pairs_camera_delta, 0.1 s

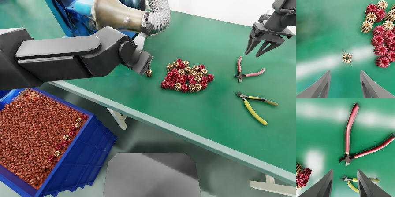R 410 -179 463, -4 61 79, 96 24 -14, 37. L -20 -125 440, 34 2 94, 79 54 -29, 47. Base. Camera 407, 0 -50 -87

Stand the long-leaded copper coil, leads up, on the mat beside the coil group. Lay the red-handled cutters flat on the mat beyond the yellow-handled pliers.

R: position x=-1 y=-1 z=-4 rotation rx=+0.1 ry=-0.2 rz=-0.3 grip=+1 | L: position x=+1 y=-1 z=-6 rotation rx=+0.3 ry=+0.2 rz=+0.3 grip=+1 | base forward=+0 left=+0 turn_left=+0.0
